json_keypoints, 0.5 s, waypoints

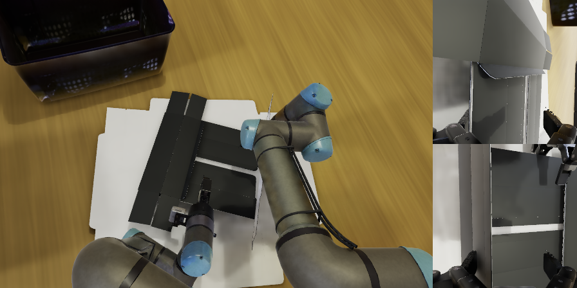R 588 -325 149, -4 32 -95, 31 90 29, 85. L 485 -167 69, 80 -19 -57, 56 -13 82, 85. Camera 136 -5 1114, 43 -18 -88, -8 -98 16
{"right": {"points": [592.3, -363.6, 262.1, 571.4, -372.5, 133.1, 604.3, -277.8, 163.9]}, "left": {"points": [389.2, -144.3, 137.8, 514.3, -173.7, 112.4, 455.8, -160.1, 26.1]}}

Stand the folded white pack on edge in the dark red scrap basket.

{"right": {"points": [597.9, -361.3, 241.8, 582.1, -352.9, 112.1, 615.2, -263.7, 156.2]}, "left": {"points": [389.0, -144.1, 137.6, 514.1, -173.5, 112.3, 455.9, -160.0, 26.1]}}
